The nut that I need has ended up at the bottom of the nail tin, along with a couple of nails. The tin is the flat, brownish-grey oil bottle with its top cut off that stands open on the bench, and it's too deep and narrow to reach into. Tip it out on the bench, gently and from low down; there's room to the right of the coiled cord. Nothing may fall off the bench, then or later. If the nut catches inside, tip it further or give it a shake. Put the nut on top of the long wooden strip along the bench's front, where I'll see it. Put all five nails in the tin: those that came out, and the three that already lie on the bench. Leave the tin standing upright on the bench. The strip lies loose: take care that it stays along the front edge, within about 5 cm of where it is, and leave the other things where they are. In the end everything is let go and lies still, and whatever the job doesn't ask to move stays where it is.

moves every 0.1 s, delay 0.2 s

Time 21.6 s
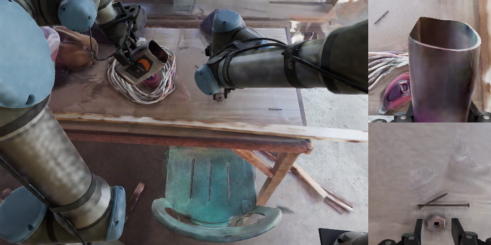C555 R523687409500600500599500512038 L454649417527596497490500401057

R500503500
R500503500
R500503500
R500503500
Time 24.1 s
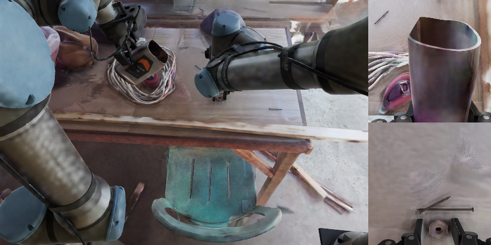C555 R523690409500600500599500512038 L454649417527596497490500401057

R500497500
R500496500
R500497501
R499494501
R499493501
R499493501500500500462
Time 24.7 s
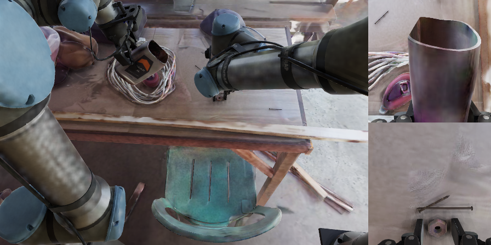C555 R523690409501600500599500512038 L454649417527596497490500401057

R499495502501500500462
R499496502501500500464
R500497501501500501479
R500498500500500501479
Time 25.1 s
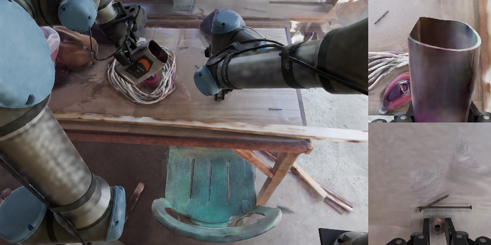C555 R522689410501600500599499512021 L454649417527596497490500401057

R500498500500500501479
R500498501
R500498501
R500498501
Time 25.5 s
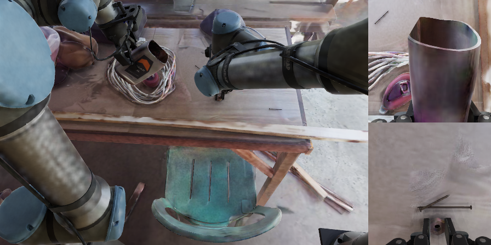C555 R523688410500600500599500512021 L454649417527596497490500401057

R499498501
R499498501
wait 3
R500493500
R500487499
R502472491500495499490
R504463482500491499490
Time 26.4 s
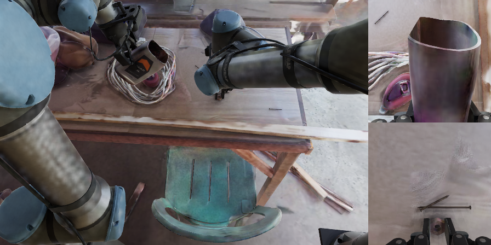C555 R522686410500600500599500512021 L454649417527596497490500401057

R510468459500478499490
R515483442500470500490
R518497430500463500490
R518501431500464500490
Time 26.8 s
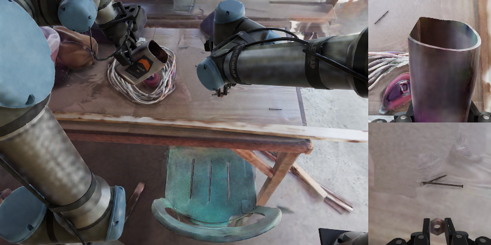C555 R526676397501600500594499534021 L454649417527596497490500401057

R514509447500472500490
R510515463500480500490
R504515484500491500490
R502510492500496500490
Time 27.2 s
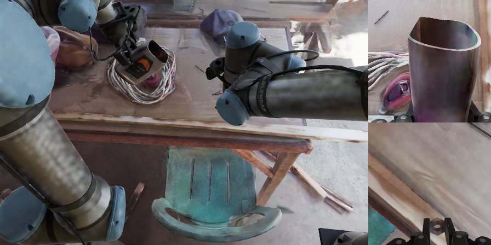C555 R531678377500600500576500565021 L454649417527596497490500401057

R500503500
R501503499
R501502499
R501502499
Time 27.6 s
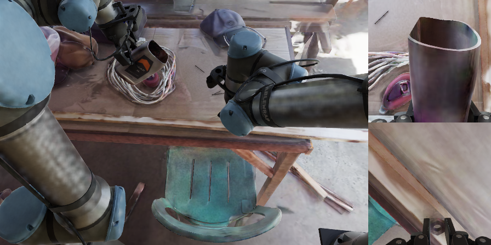C555 R531680376500600500573500568021 L454649417527596497490500401057

R501502500
R501502500
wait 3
R501503499
R501505498
R501505497
R500503498
R500501499500500500515
